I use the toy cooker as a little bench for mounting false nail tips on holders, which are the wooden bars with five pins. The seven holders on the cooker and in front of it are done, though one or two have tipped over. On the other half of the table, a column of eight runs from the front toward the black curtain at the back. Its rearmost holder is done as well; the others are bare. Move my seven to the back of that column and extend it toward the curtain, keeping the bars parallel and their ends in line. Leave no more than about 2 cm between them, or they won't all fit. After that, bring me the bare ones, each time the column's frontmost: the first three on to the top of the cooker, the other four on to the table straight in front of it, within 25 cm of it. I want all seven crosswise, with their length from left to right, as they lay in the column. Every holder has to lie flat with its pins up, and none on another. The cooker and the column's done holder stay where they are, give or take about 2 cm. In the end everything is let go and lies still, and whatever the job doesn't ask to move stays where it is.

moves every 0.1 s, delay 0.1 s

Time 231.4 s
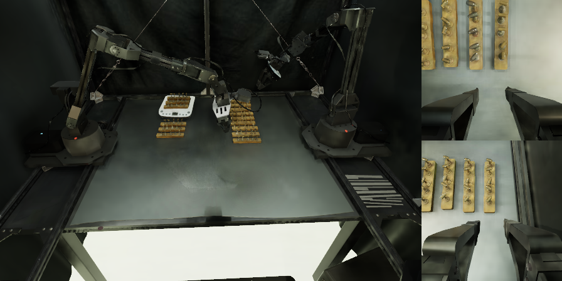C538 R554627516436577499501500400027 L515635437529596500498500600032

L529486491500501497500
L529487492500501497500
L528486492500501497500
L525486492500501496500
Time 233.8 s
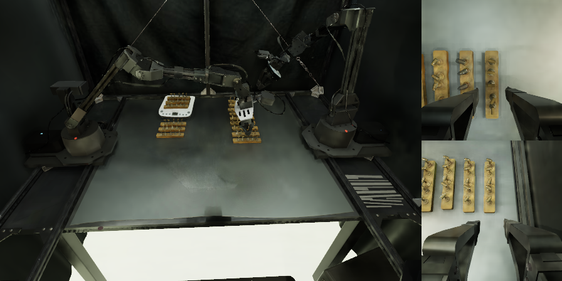C538 R554627516436577499501500400027 L533635433531595500500500600032

hold
hold
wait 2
L500515501
L500529501
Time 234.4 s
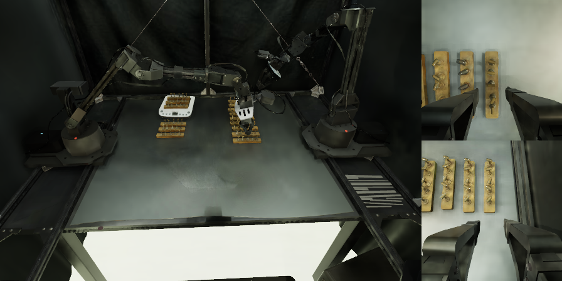C538 R554627516436577499501500400027 L534635433532595500500500600032

L498536501
L496541501
L494537501500500503500
L493531501500500503500
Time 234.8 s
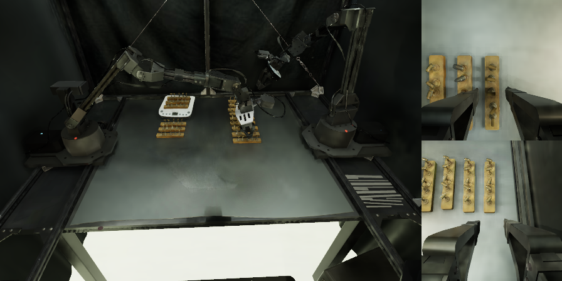C538 R554627516436577499501500400027 L535640434535594500499500600032

L493524501500500504500
L493521501500500504500
L493519501500500504500
L493518501500500504500
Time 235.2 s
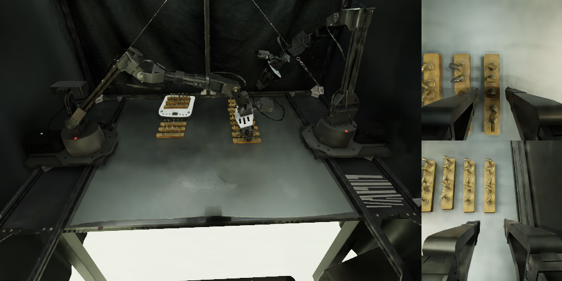C538 R554627516436577499501500400027 L535642434535594500499500600032

L494518501500500504500
L494518501500500504500
L495513501
L497508501
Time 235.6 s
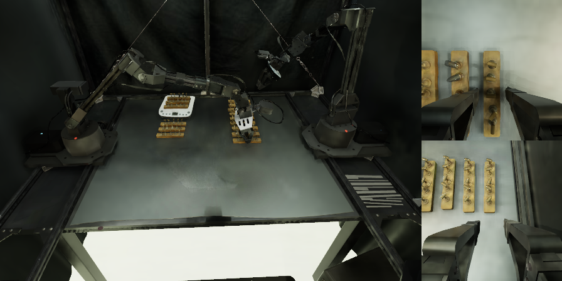C538 R554627516436577499501500400027 L534645433533594500499500600032

L498505501
L498503501
L498502501500500500468
L500500500500500500468
